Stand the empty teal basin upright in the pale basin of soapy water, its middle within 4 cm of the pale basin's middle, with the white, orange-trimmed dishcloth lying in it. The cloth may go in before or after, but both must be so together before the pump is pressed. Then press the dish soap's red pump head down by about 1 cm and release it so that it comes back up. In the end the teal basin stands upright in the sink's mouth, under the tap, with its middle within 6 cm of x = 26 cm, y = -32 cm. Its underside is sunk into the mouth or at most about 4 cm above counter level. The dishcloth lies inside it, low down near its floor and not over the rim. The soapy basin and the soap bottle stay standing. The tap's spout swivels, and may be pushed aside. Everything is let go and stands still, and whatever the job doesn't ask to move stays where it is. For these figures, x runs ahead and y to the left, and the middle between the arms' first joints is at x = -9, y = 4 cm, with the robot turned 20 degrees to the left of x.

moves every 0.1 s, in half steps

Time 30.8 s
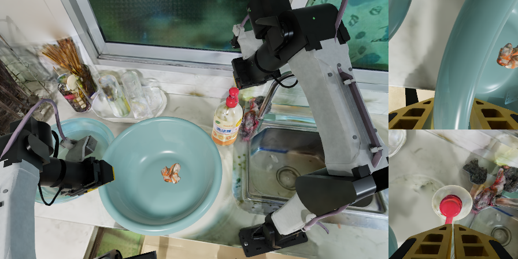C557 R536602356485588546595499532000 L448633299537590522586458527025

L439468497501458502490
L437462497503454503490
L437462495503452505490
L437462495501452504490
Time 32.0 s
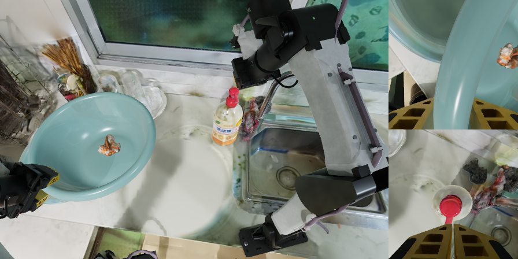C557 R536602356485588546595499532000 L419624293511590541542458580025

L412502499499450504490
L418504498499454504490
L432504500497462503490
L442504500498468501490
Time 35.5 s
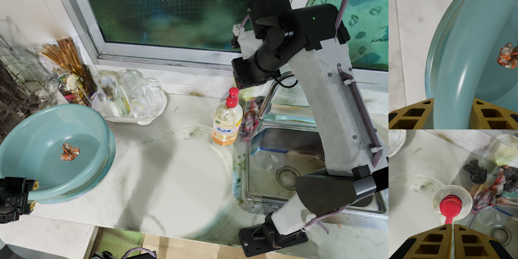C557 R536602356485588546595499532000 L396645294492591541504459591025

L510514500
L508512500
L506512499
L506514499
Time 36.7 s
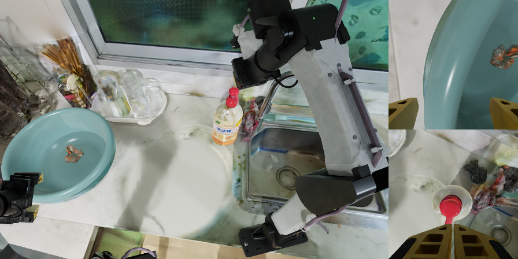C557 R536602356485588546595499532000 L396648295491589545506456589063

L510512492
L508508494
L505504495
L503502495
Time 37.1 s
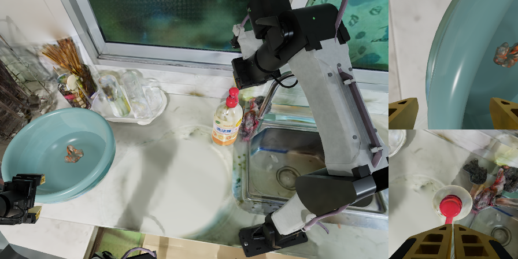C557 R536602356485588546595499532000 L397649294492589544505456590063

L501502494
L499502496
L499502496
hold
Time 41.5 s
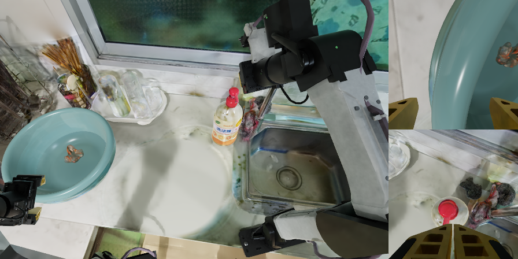C557 R539595353482574565596498528000 L397649293492590543505457590063

R544454461525518506500
R547464468525520506500
R541474475520518503500
R546464470524520504500
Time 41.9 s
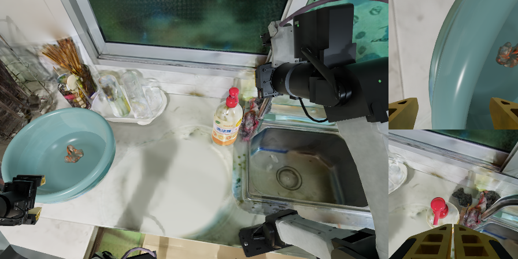C557 R545587347485562577598498521000 L397649293492590543505457590063

R555460470528522503500
R549470477520520503500
R554466474522522501500 L500500500500500500460
R559466477524524502500 L500500500500500500460
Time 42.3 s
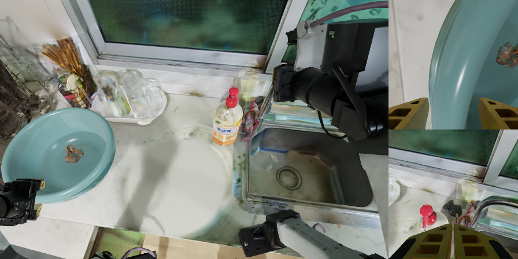C557 R553580342491549587599497511000 L397649293492590543505457590035

R552476480518520500500 L500500500500500498460
R555470476520520501500 L500498502502500499475
R559466477525522500500 L501498502502500499476
R546474480521518499500 L501498504502500499476
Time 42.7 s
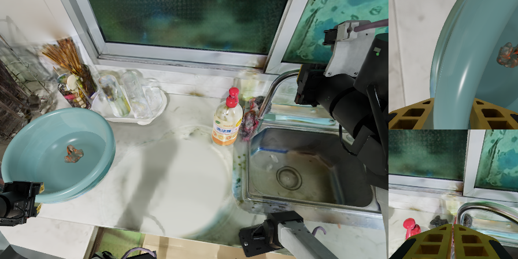C557 R563573337503533594600498498000 L397649293491590543505458590026

R544476480519516498500 L501498504502500499476
R550472479521518499500
R546472480519514498500
R531478483515508499500
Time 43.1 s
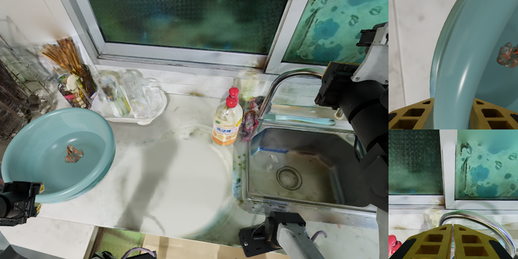C557 R573567333516520597599499484000 L397649293491590543505458590026

R512492495506500499500
hold
R493504504 L501480502
R495504505 L501462502
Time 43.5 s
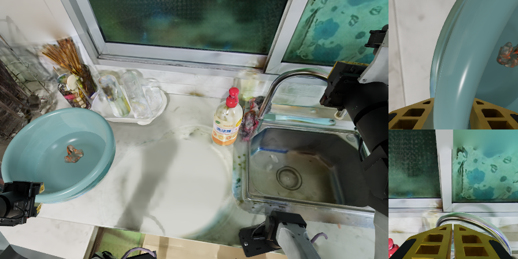C557 R574566332516518597599499484000 L397649293493590542504458591025

R495502505 L497434505
R497502503 L492420508505500505490
L487430509506502510490
L485434511505502512490
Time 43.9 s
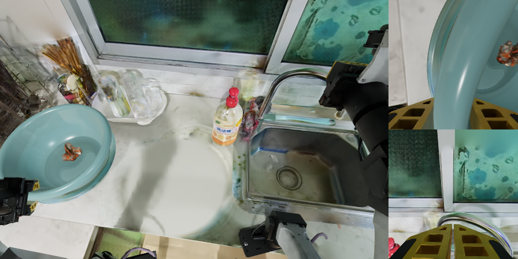C557 R573566332515518597599499485000 L399641292496591541502459591025

L485438509506502510490
L485438509506502510490
L483444510507502512490
L485452509507502512490
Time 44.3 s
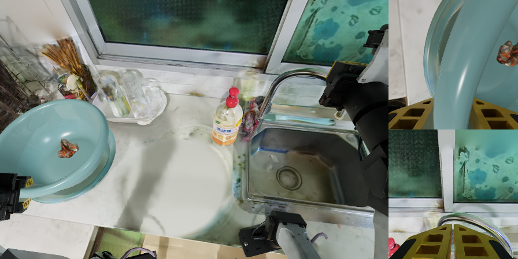C557 R573566332515518597599499485000 L398635293496591541502459591025

L487458509506502510490
L490458508506502510490
L488456507506502510490
L488456507505502512490
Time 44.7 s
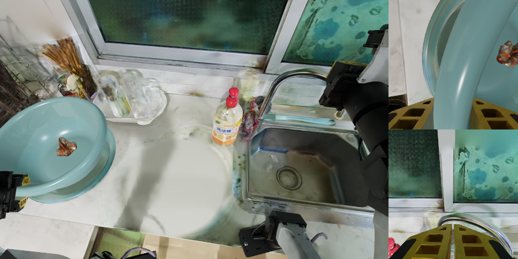C557 R573566332515518597599499485000 L398633293496591541502460591025

L488456507505502512490
L488464507505502512490
L488470505506502510490
L490474506506502510490
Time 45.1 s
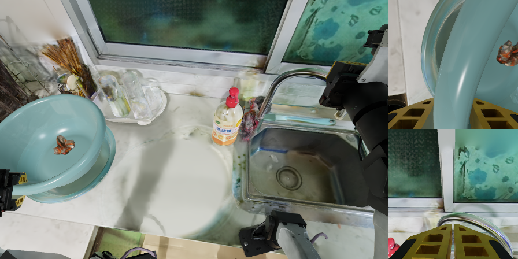C557 R573566333515518597599499485000 L398631293496591541502459591025

L490474508506502510490
L490474506506502510490
L490474506506502510490
L492478506504502509490
L495486503502500507490
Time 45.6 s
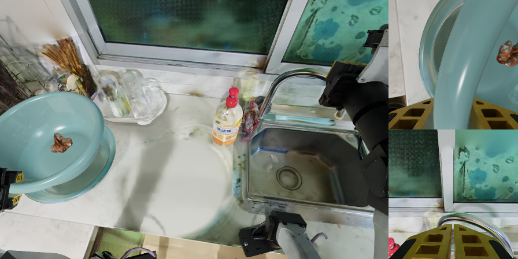C557 R573566333515518597599499485000 L397629294494591542504458591025

L498490501
L498494500
L498494500
L500494500
L500494500
L498494500
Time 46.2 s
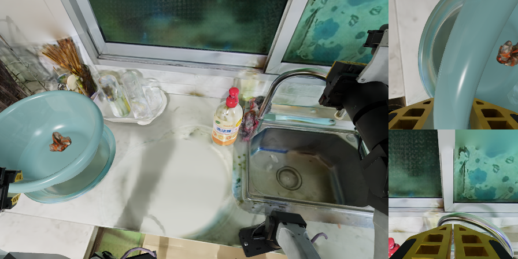C557 R573566333515518597599499485000 L397628294492590543505458590025

hold
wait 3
L521492499500504498490
L544482498500510498490
L568472498500516498490
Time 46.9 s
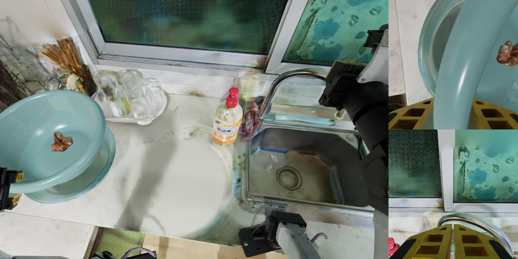C557 R573567333515518597599499485000 L400626293493590542506458590025

L584468502500520498490
L586468503502522499490
L586476503500522498490
L588480503500520498490
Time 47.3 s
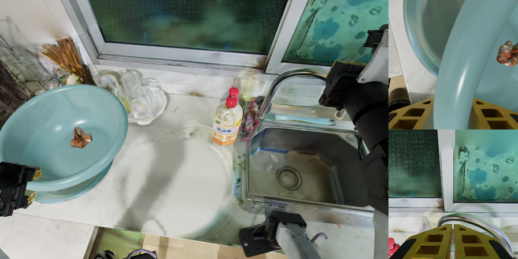C557 R573567333515518597599499485000 L414620294497590544518457589025

L588482503499520496490
L564490499499512496490
L563494497497512495490
L570496499495514495490
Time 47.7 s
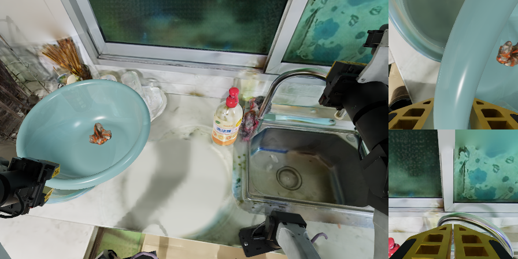C557 R573567333515518597599499485000 L426617294502589545528456585025

L585494496495518495490
L563496495495510495490
L561496494495508497490
L567498494493510496490
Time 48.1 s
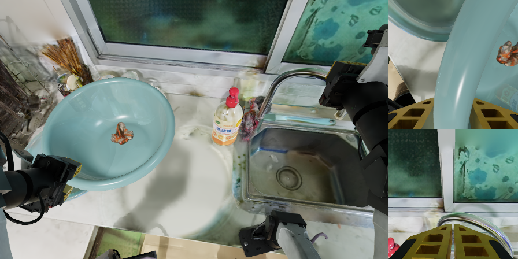C557 R573567333515518597599499485000 L439615295507589545538455581025

L580496493493514496490
L558496492493508496490
L554496491492506498490
L558500490492508500490
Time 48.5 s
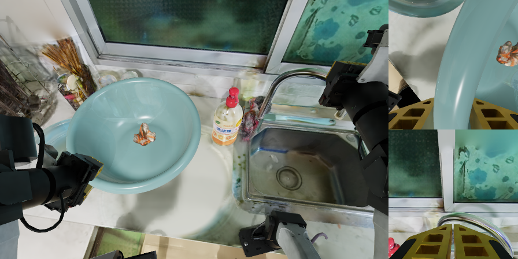C557 R573567333515518597599499485000 L451612294514589544547455576025

L573500487492512500490
L550500488492504500490
L548500487491502502490
L553502484493502504490
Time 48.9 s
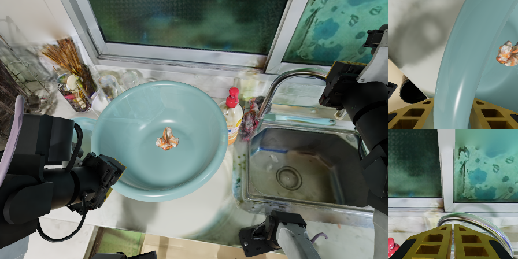C557 R573567333515518597599499485000 L464611292520589541555455570025

L566504481493506504490
L544504488495500505490
L541504492497496505490
L548504491498496508490
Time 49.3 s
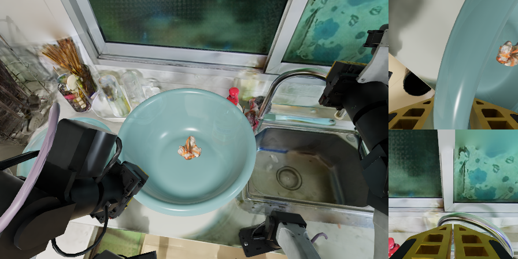C557 R573567333515518597599499485000 L476610288525589538562456565025

L562504491500500508490
L541504500500494508490
L540504506504490509490
L550506506506492510490
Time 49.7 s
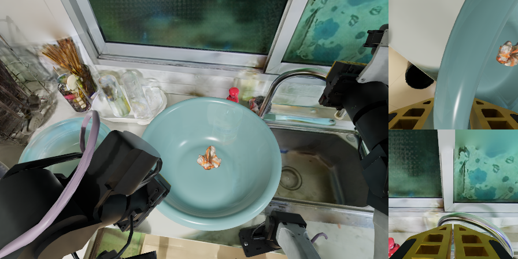C557 R573567333515518597599499485000 L487611284527590534566457561025

L557502504506496508490
L562504507506496508490
L566504510508494508490
L556504514508494508490
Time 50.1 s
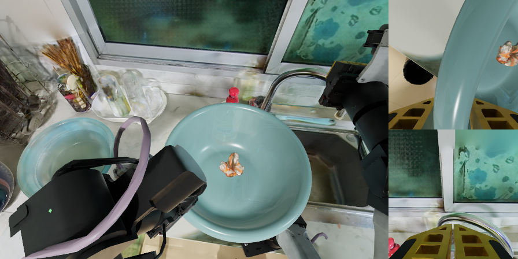C557 R573567333515518597599499485000 L500611281529590531570458557025

L557504518509494506490
L564504524511494507490
L556504524511494505490
L559508529511496507490
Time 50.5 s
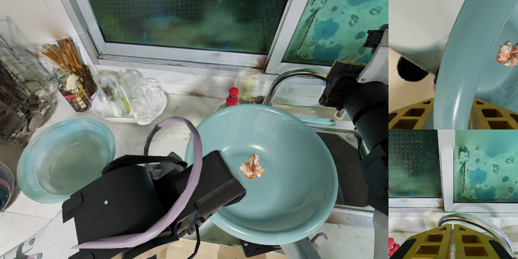C557 R573567333515518597599499485000 L511611281531590531571457556025

L562508532511498507490
L556506532511498507490
L555512536508500508490
L560514540508500508490
